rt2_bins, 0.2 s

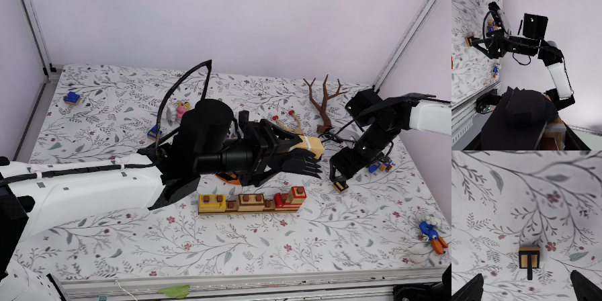R 323 -263 65, 5 3 -100, 46 -89 -1, 95. L 219 -9 273, 20 -97 -14, 12 -12 99, 63. Camera -122 206 699, 62 -18 -77, -10 -98 15

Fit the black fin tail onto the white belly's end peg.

0 129 128 128 129 128 128 1 128 128 128 128 128 129 120
